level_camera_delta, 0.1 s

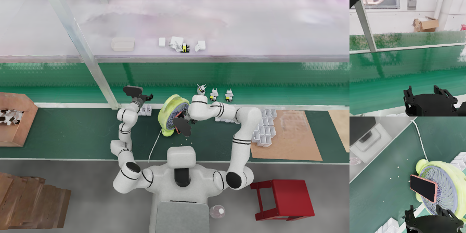R 63 915 481, -5 94 34, -70 -28 66, 59. L -188 995 684, 13 62 78, 99 0 -17, 62. Camera 1133, -1 88 47, 100 1 0

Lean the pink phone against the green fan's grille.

R502500500500500500503
